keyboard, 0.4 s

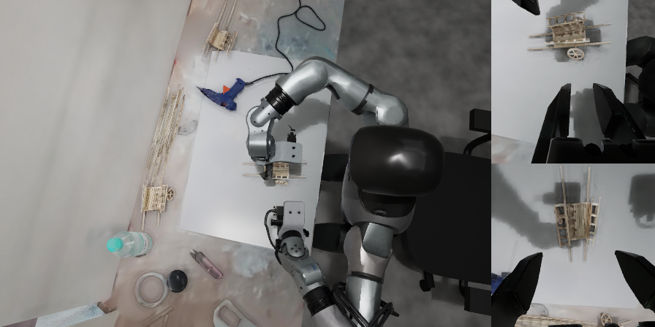R 62 848 208, 20 98 3, -8 4 -100, 81. L 111 875 79, 2 72 69, 100 1 -5, 25. Camera 978, 0 97 23, 100 0 0

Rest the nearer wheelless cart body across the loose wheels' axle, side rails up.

esc
